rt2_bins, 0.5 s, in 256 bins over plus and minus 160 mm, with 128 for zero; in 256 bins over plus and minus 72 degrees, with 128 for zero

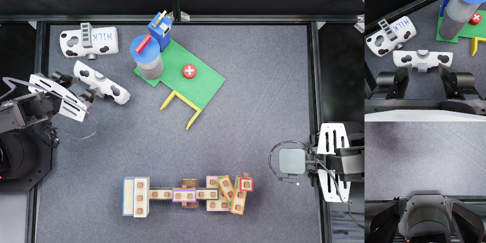R -9 -308 194, 1 0 -100, 100 0 1, 53. L 182 241 139, 47 -29 -83, -50 -87 2, 53. Camera 2 -9 844, 12 0 -99, 0 -100 0

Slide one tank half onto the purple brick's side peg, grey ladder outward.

0 128 128 128 128 128 128 2 128 128 115 128 128 127 2
